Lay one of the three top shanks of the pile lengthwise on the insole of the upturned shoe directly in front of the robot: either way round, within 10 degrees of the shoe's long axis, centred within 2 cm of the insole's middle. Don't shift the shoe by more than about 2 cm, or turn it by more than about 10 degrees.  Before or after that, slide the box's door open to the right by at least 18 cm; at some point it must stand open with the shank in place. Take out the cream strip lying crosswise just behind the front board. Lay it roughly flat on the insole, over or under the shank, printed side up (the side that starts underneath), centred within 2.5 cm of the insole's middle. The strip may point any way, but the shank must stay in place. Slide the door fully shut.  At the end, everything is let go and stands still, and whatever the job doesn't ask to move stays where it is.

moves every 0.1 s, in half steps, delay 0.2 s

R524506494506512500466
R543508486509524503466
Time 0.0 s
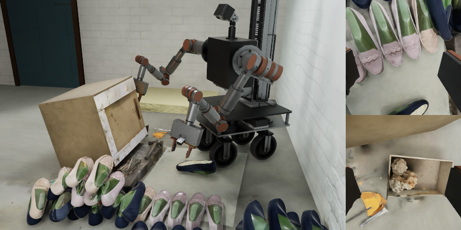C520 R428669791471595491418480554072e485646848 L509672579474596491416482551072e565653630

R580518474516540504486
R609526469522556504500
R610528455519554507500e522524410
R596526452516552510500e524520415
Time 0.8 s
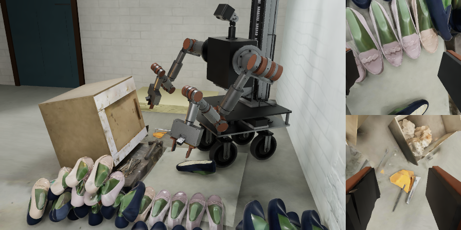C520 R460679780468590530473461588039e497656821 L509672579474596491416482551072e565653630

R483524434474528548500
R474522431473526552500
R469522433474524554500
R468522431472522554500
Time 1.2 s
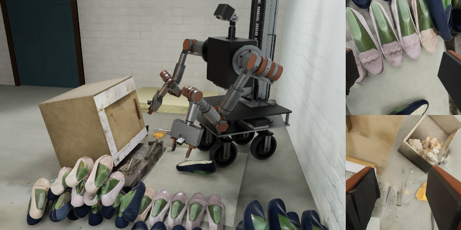C520 R458684767446580527509473596039e510661814 L509672579474596491416482551072e565653630

R479516448479518539500
R486510463486512527500
R490504479493504514500e499498491
R498500495
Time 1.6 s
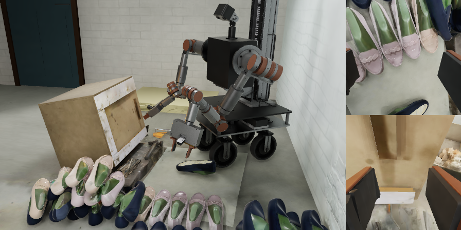C520 R452689755425561526530496595039e520663810 L509672579474596491416482551072e565653630

R496496499
R496496499
R497496497
R497498497
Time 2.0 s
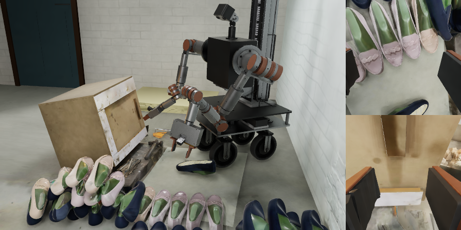C520 R452690753423559526531499595039e520663809 L509672579474596491416482551072e565653630

hold
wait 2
R478504503
R456510505
R459506506
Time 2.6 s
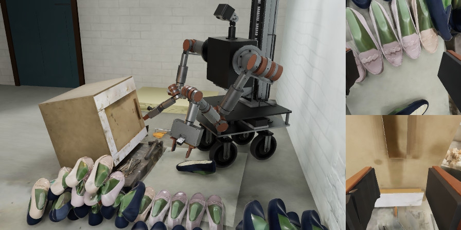C520 R451690753423559525530499595039e520663809 L509672579474596491416482551072e565653630

R472502507
R486502503500500500476
R496500501500500500476
R499500502500502500492
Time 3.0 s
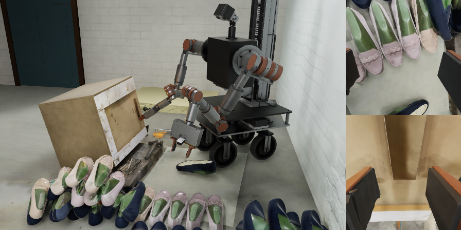C520 R444691754423559525531500595031e516662810 L509672579474596491416482551072e565653630

R500502500501500498494
R502500501500500500494
R500498500500498500494
R507500522502498501504
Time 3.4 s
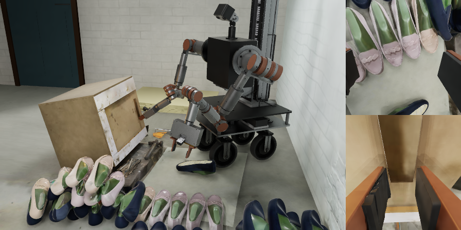C520 R444691754423559526531500595021e516662810 L509672579474596491416482551072e565653630

R512500543501500503500
R524502579502500505500
R533502608504500508500
R538504623505500510500
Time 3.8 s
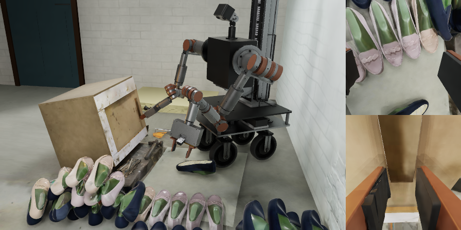C520 R446691761423558525531500595022e517663817 L509672579474596491416482551072e565653630

R540506625505500510500
R541506628507500515500
R541504628508500518500
R541506628510500521500e520458620
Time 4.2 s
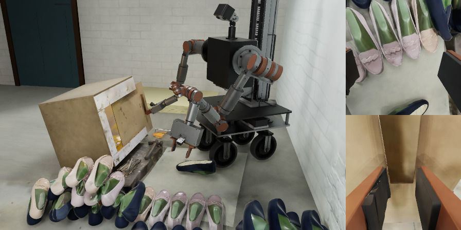C520 R454691786418551526531500595022e523662842 L509672579474596491416482551072e565653630

R542504626509500522500e517450612
R538504618510498519500
R537504616508498518500
R528504582507500511500
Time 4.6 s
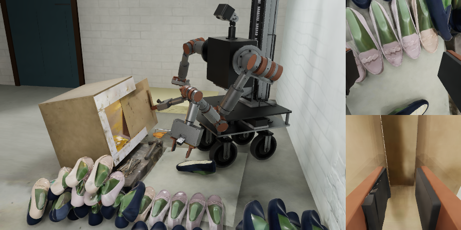C520 R462691813411535529531501595022e528653866 L509672579474596491416482551072e565653630

R518504551505500504500
R507502522
R502500507e490496503
Re489498500
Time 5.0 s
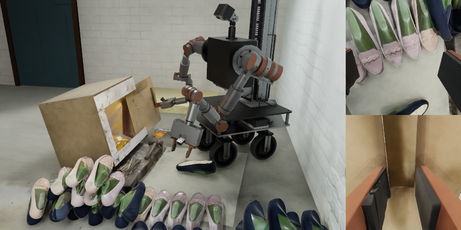C520 R467691828408526530531501595022e530646878 L509672579474596491416482551072e565653630

hold
hold
hold
R500500500500500500515 L495502502499510504460
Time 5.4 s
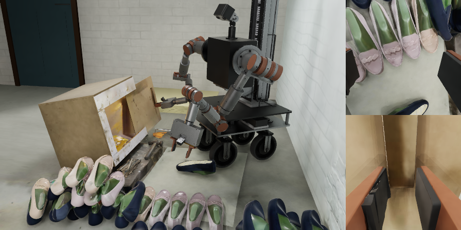C520 R467691829408526530531500595022e530646879 L509672579474596491416482551072e565653630

R500500500500500500515 L488502504498520506460
R512500491499500497505 L481504506495532509474
R521500484498500495500 L476506508493544514489e543526458
R518500451496500488509e490522469 L476510508493546514500e546526449
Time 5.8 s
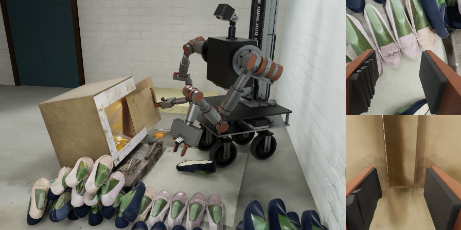C520 R467691829408526530531499595036e529646878 L507672580470595492423480560034e566654628

R514500420494500483509e484536445 L477510504493546514500
R493496391490500479500 L476508508493546512500
R479496371489500477500 L476508508493546512500
R473496363489500479500 L477506511493546514500
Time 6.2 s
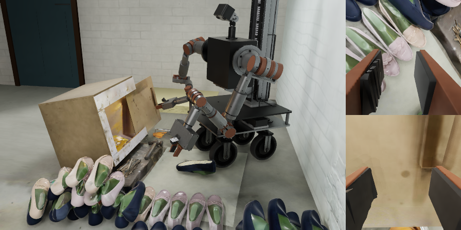C520 R470691816412537529530498595044e528651870 L500673582457590501452476585027e574658620

R473496364490500479500 L478506513493546514500
R473498363490496479500e458528376 L480506514495548515500e525504454
R475498363492492480500e455516384 L482504515495546515500
R472496360494488483500 L485502518493546514500
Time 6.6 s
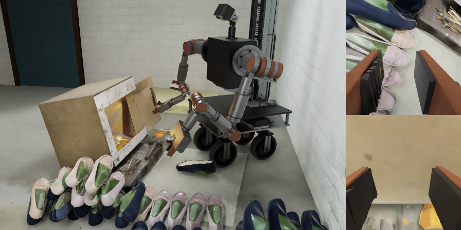C520 R465691788420554525529498596044e523661846 L494673586449585514489478597027e579660612

R475500363493486485500 L487502519493546514500
R478506368495478485500 L488502521493546512500
R477512370497474486500 L491500524493546512500
R478520373499466491500 L493498525493546514500e496492475
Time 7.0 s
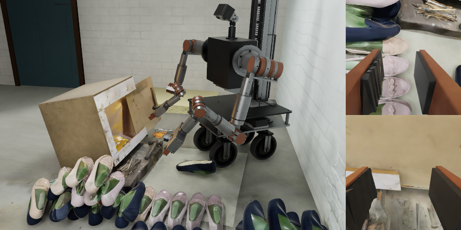C520 R460693759426565515518498598044e516663823 L491674590447580528527484595027e583660603

R478528379500460494500 L494498528493546514500e493492478
R477532383501454496500 L495496532495548515500
R478538386503448497500 L498494533495548515500
R478542390503444499500 L500494534493546514500
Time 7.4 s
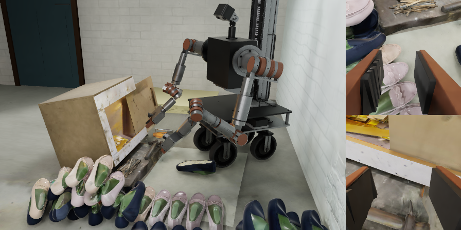C520 R455698731429571494489498599044e509660812 L490674596452576543561494579027e583658597

R480548393503440499500 L502494537493546514500
R478552396504438501500 L503492539493546514500
R476550397503438503500 L502492537493546514500
R476552397506438502500 L502492537495548515500
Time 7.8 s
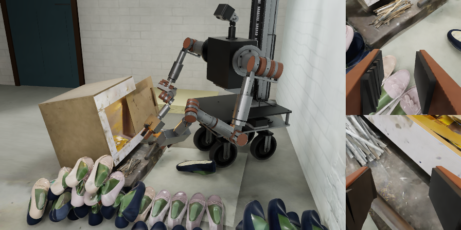C520 R452708705440572464446497584044e498654808 L490673604461574555585506552027e581655590

R472552401506440502500e447446434 L502492535495548515500
R479546424504456499500e466454436 L501494526494534511500
R486538446503472499500 L499496519495522507500
R492528469500486500500 L498498510499512504500
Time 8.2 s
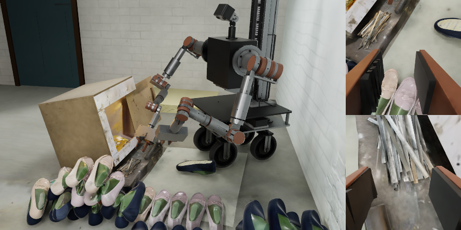C520 R447720683462573443413493549044e486645800 L491671612474573563596518519027e577652585

R495528496
R503514499
hold
hold
